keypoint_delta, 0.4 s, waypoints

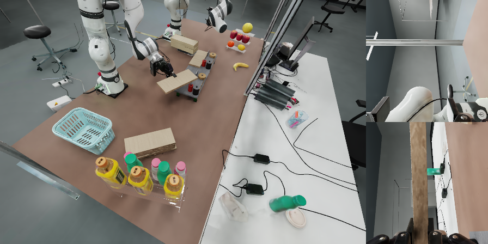R -13 667 876, 63 8 -77, -5 100 6, 18. L 267 522 1656, -28 5 96, 2 100 -4, 74. Camera 874, 6 81 59, 100 -7 0

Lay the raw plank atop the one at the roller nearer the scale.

R540501641520516519522480516 L500500500
